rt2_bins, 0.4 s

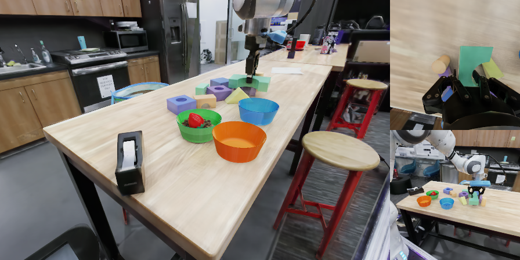R 576 -268 64, 1 -3 -100, -38 92 -4, 54. Camera 153 425 266, 65 -58 -49, -68 -74 -1

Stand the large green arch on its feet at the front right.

0 128 129 127 128 128 128 100
